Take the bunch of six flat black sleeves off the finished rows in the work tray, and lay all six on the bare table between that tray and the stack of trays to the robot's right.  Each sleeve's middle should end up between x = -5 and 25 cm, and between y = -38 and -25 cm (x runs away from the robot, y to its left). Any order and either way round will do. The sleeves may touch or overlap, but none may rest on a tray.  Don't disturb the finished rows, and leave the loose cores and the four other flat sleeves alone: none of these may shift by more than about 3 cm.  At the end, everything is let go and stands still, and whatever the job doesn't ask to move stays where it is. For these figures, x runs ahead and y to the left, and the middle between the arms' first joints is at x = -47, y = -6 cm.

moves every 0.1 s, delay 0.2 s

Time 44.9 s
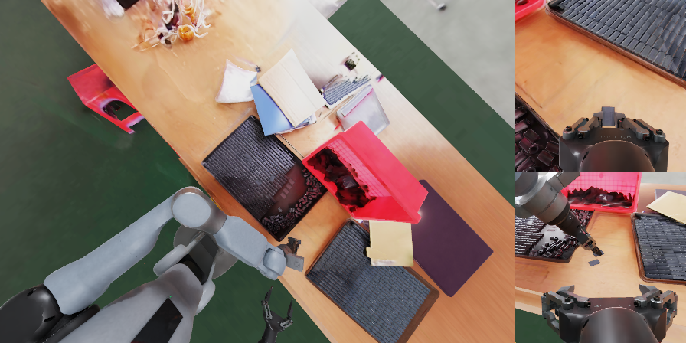C584 R534683135545558568583500444103e423634038 L559705179558581493489500401020e453611240

L498481505501501500527
L497465509501502501509
L496463517501503501500e497456514
L491473523500503502500e493455515
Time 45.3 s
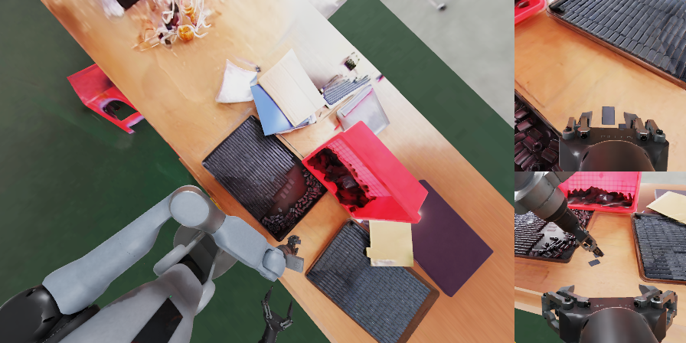C584 R534683135545558568583500444103e423634038 L558696181557582492487499401054e452605243

L487486534502504503500
L485495536502504503500
L484501536502503503500
L483503535502503503500e486478513
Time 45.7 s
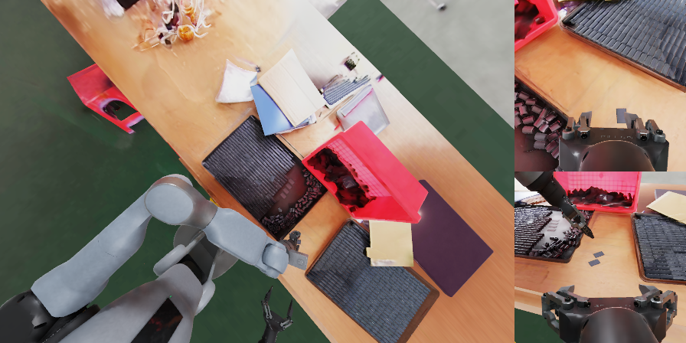C584 R534683135545558568583500444103e423634038 L553690193554583490482500402054e448592249

L484504535501504504500e487474510
L484502537502504503500
L485503540502503503500
L484504538502503504500
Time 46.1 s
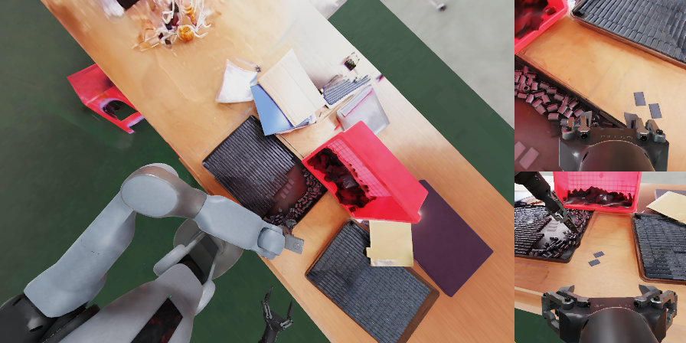C584 R534683135545558568583500444103e423634038 L548690206550586488476500403054e442585254

L485503537502503503500e490475503
L486502539501503503500e492472501
L485502541502503503500
L485503542502502503500
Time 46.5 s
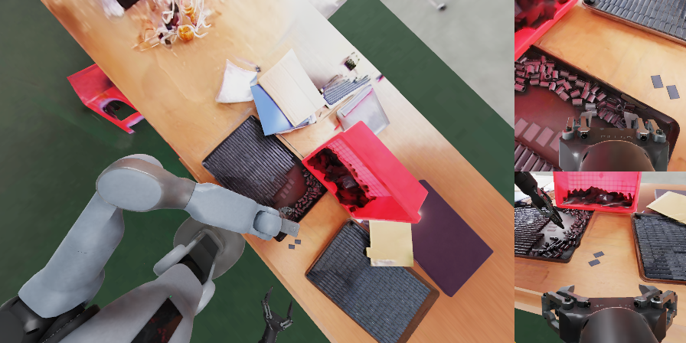C584 R534683135545558568583500444103e423634038 L542690217546588486471500404054e437580257

L484503540502502503500
L485502540502503503500e495480498
L485502539501503503500e498479496
L486501542503503503500
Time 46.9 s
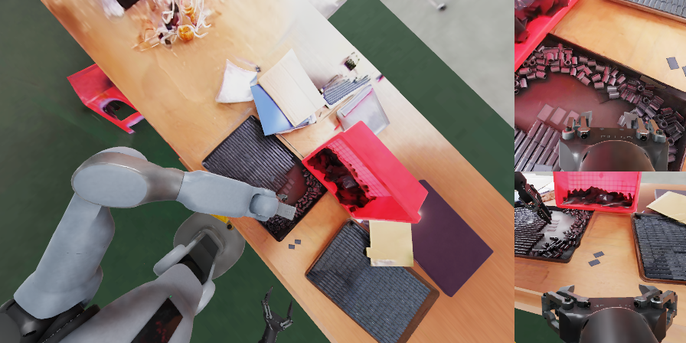C584 R534683135545558568583500444103e423634038 L536690232542590484466499406054e433573258

L485503540502503503500
L485503540501502503500
L485505541502502503500e499494499
L486506538502503503500e502495497
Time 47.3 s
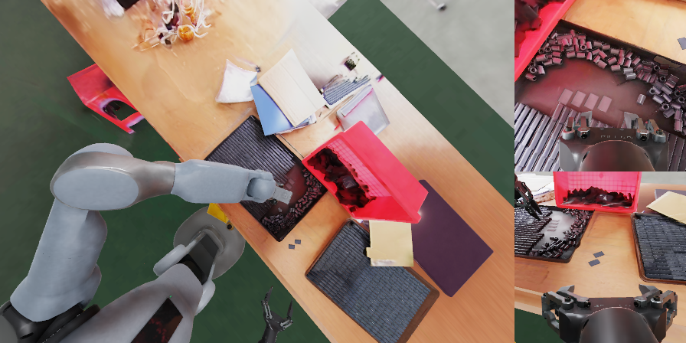C584 R534683135545558568583500444103e423634038 L531690244538591484462499408054e431569258

L491506526502502502500
L494511519
L493517514
L491519515
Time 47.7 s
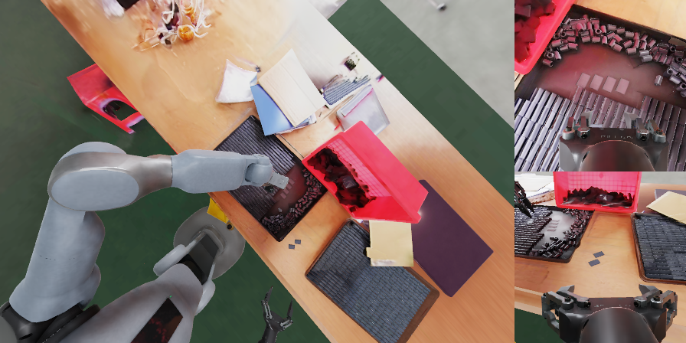C584 R534683135545558568583500444103e423634038 L528692254536592484459500409054e431569258

L493515513501500502500e505506499
L495512512e505504498
L496510509
L495509508
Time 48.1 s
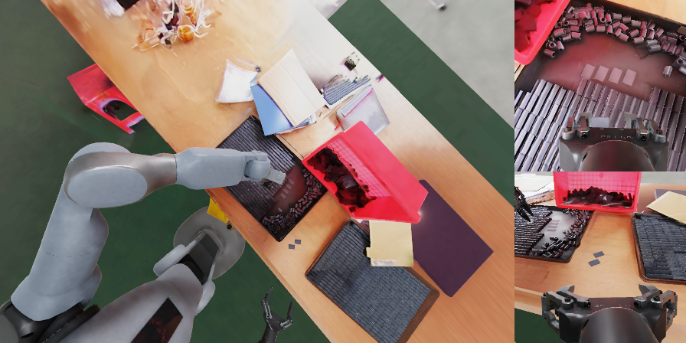C584 R534683135545558568583500444103e423634038 L526697258535592484459500409054e432571258

L495508507
L495508507
L495508507
L495508508
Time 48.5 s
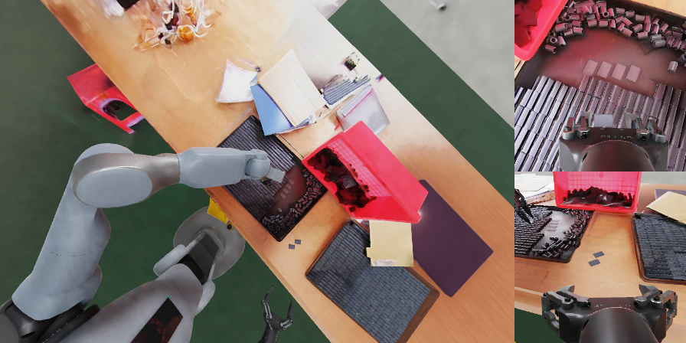C584 R534683135545558568583500444103e423634038 L525700260535592484459500409054e432573258

L496506507
L496504505
L496503504
L496503504
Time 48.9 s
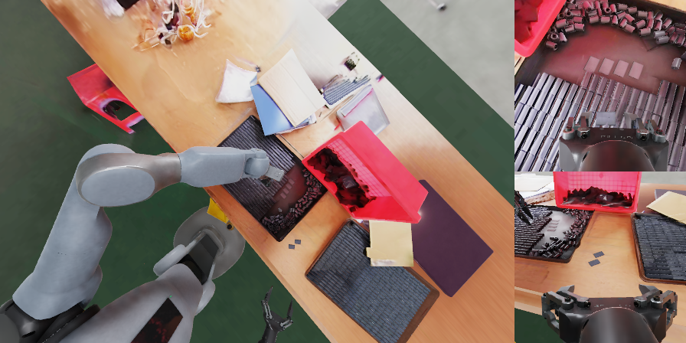C584 R534683135545558568583500444103e423634038 L525701261535592484459500409054e432574258

L497503503
L497503503
L498502502
L498501502
L499501501
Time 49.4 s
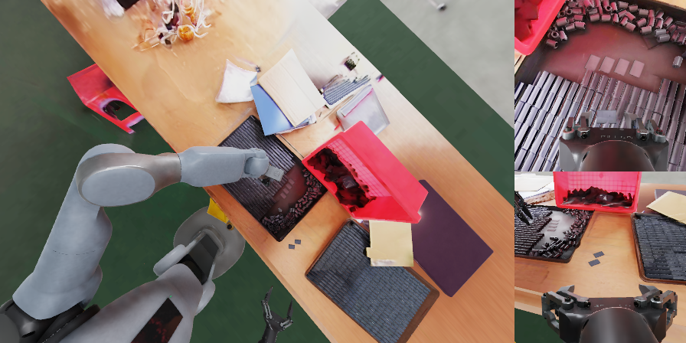C584 R534683135545558568583500444103e423634038 L525701261534593484459500409054e432574258

L499501501
L499501501
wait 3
L499501500500501500472
L499501500500501500472
L499501501500500500480
L499502501500500500494
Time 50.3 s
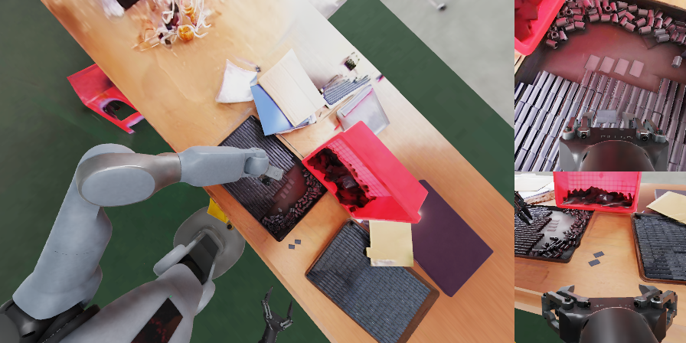C584 R534683135545558568583500444103e423634038 L525701261534593484458500409033e432574258

L499502501
hold
L499502500
L499502500500500501507
L499502500
hold
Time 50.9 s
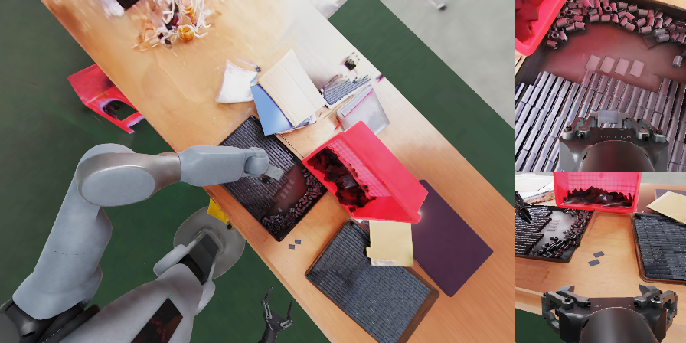C584 R534683135545558568583500444103e423634038 L525701262534593484458500409031e432574258

L499502499
L499502499
L499502499
L499501499
L499501499
L499499499
L499497499
L500488497
L503479494
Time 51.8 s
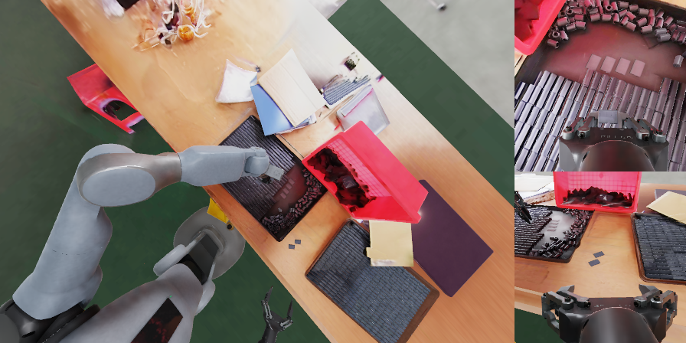C584 R534683135545558568583500444103e423634038 L524701262533593485458500409031e432572258

L511473484499499497500
L516473475498498495500
L519480464497499495500
L521486462497499495500
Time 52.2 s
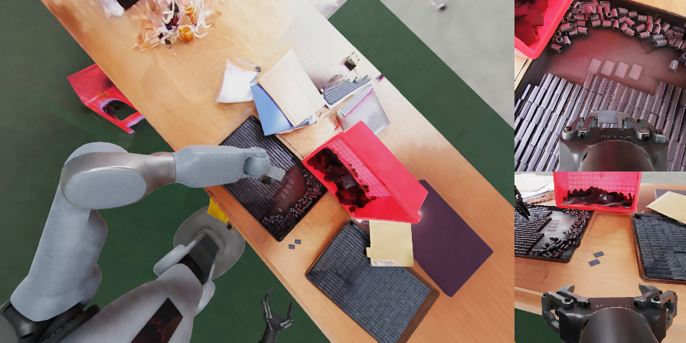C584 R534683135545558568583500444103e423634038 L526694259535592485460501408031e431569258

L521492460498500495500
L522494459498500496500
L521496458497499496500
L522495459497499495500
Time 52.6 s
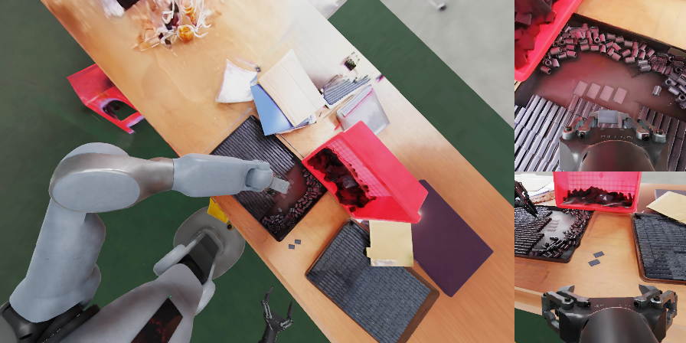C584 R534683135545558568583500444103e423634038 L533692246541590485463501407031e432568257

L521495459497500495500
L521495459497500496500
L521495460497499496500
L522495460498499495500
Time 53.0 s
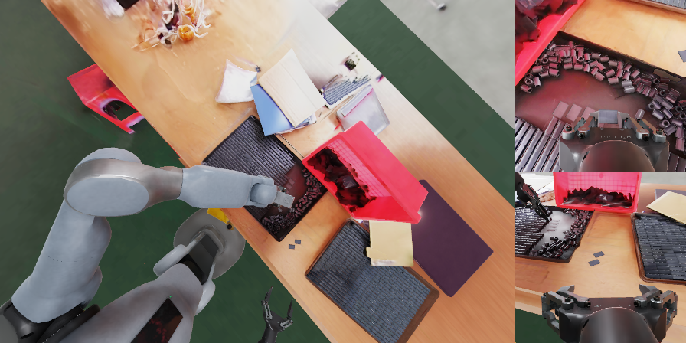C584 R534683135545558568583500444103e423634038 L541692232546587484465501406031e437571254

L521495460498500495500
L520495458497500496500
L521494460497499496500e510516496
L522494460497499495500e509518497
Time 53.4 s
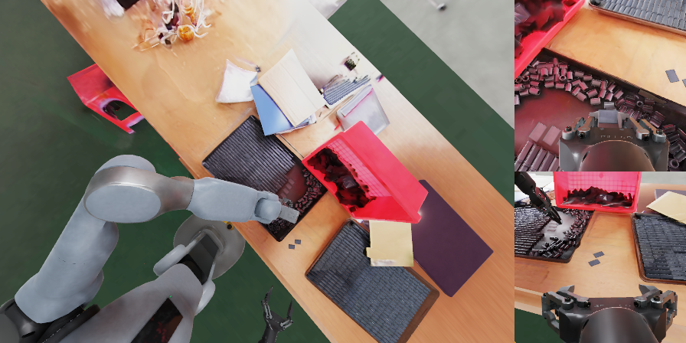C584 R534683135545558568583500444103e423634038 L547692220550585484467501406031e441574252

L521495460497499495500
L520495459497499495500
L521495460497499495500
L520496461497499496500e512522492
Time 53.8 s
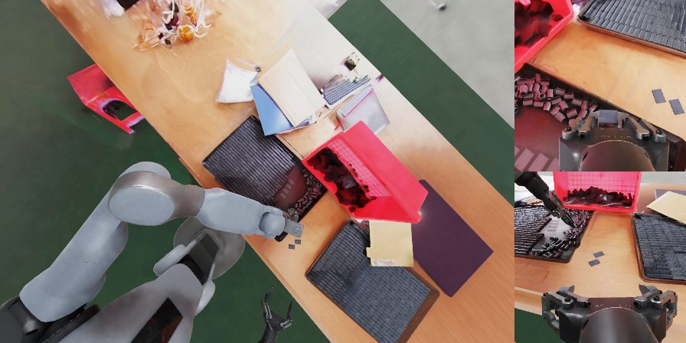C584 R534683135545558568583500444103e423634038 L555692207556581483470501405031e446581250

L521500463498499496500e511528492
L520504466497498496500
L513503476497499497500
L510506486
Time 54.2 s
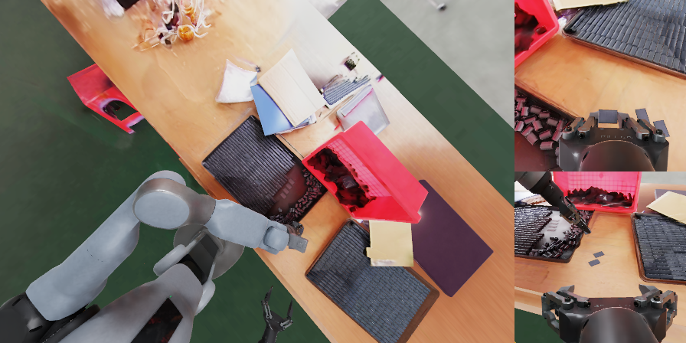C584 R534683135545558568583500444103e423634038 L561695194559579483471501404031e450588246

L510509492e502522497
L507512490e502524497
L506509491
L507504493
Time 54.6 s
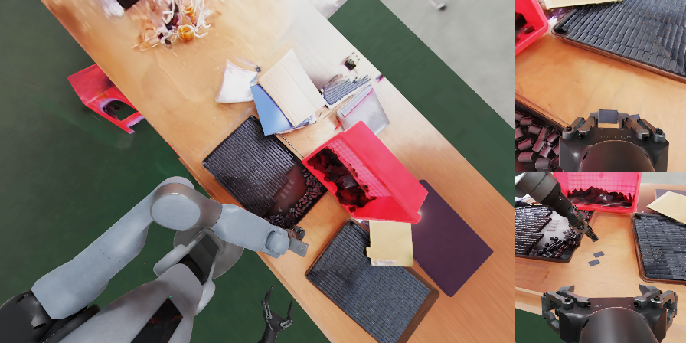C584 R534683135545558568583500444103e423634038 L563701190560578482471500404031e453595244

L507501492499499498500
L506501494
L505501495
L505501495e500509499
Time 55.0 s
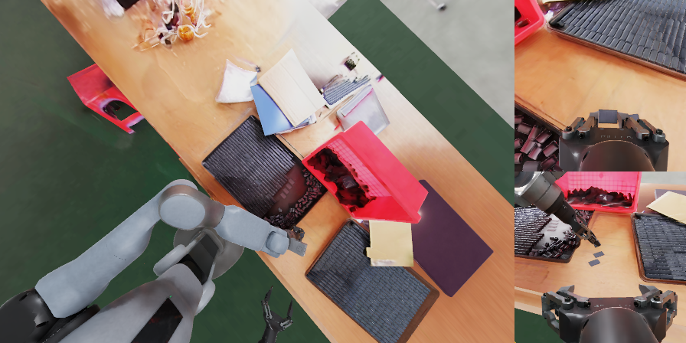C584 R534683135545558568583500444103e423634038 L564704188561577483472500404031e453600243

L504501496e499509499
L505500494
L504499496
L504497496
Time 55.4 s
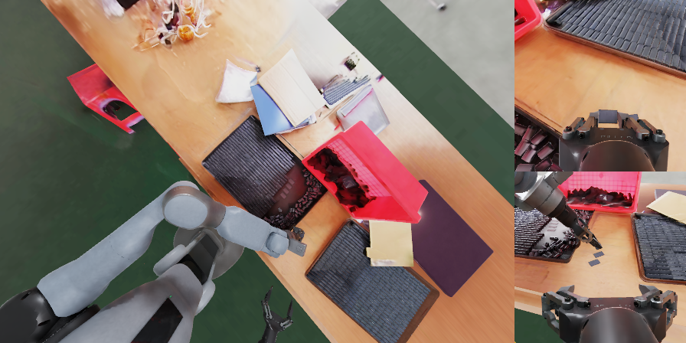C584 R534683135545558568583500444103e423634038 L565706188561577483472500404031e454602242

L503497497
L502497497
L502496496
L502496496
L502497497
L502497498
L502497498
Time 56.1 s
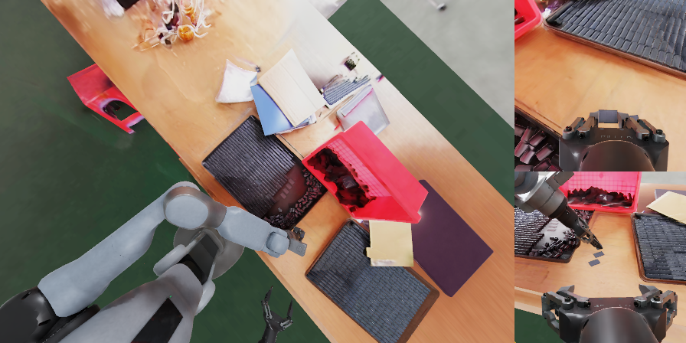C584 R534683135545558568583500444103e423634038 L565706187561577482472500404031e454603242

L501498499
hold
hold
hold
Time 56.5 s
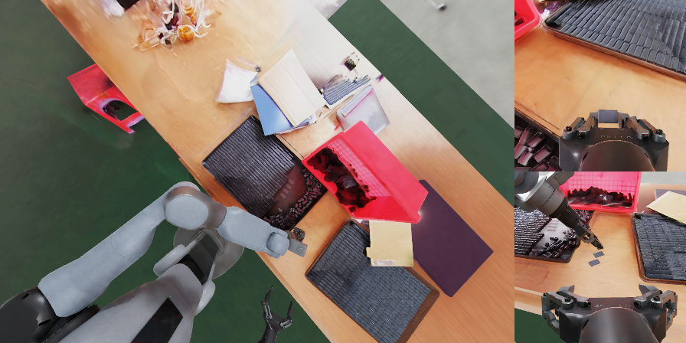C584 R534683135545558568583500444103e423634038 L565705187561577482472500404031e454603242

L501498500500500499514
L500496500500500499514
L499489501500500500511
L499482503
L495474508501502501500
